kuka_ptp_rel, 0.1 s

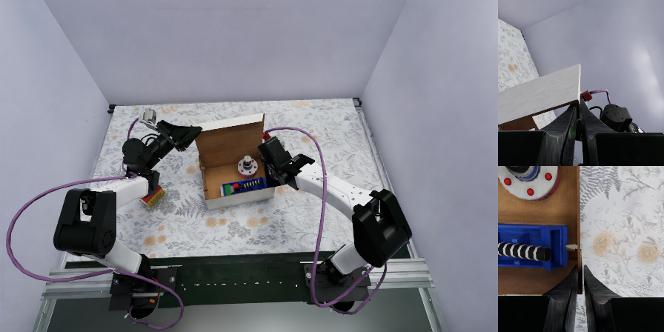R joints 36 87 61 -32 13 22, 300 -119 101, 55 10 -83, 18 -98 0, 5. L joints -7 92 42 65 38 -82, 393 121 270, 67 -71 21, -36 -7 93, 2. Camera -144 -28 913, 53 -1 -85, -3 -100 -1

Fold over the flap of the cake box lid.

R: PTP_REL {A1 0.07, A2 -0.23, A3 -0.09, A4 0.17, A5 0.08, A6 0.02}
R: GRIP(30.2)
L: PTP_REL {A1 0.04, A2 0.24, A3 0.24, A4 0.25, A5 -0.07, A6 0.11}
L: GRIP(15.6)
